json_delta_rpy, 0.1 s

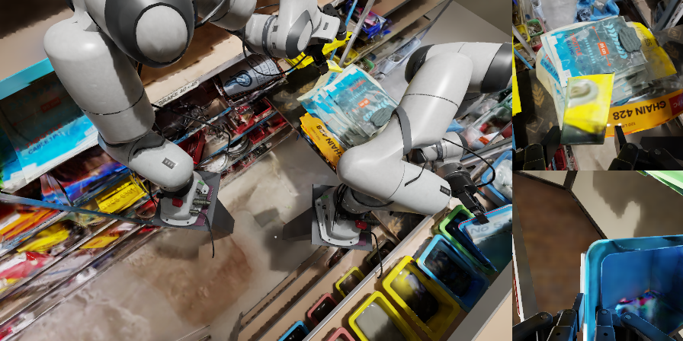R -32 -704 202, -91 3 42, -24 -87 -44, 16. L 478 -165 255, 21 -45 -87, -90 -43 0, 63. Camera -189 5 887, 33 3 -94, 12 -99 1

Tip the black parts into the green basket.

{"right": {"position": {"x": 1.1, "y": 0.1, "z": 0.1}, "rotation": {"roll": -0.6, "pitch": -0.4, "yaw": -0.2}, "grip": 0.00}, "left": {"grip": 0.27}}
